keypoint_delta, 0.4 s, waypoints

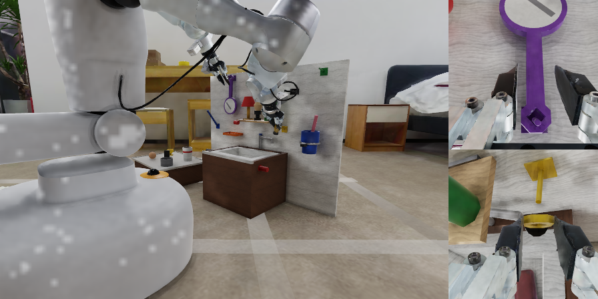R 223 98 1032, 33 65 68, 68 34 -65, 24. L 10 -99 1258, 46 77 45, -70 0 72, 31. Camera 448, 0 18 98, 100 0 0

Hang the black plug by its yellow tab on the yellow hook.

R504499505511505489489494511 L500500500503500497497500503
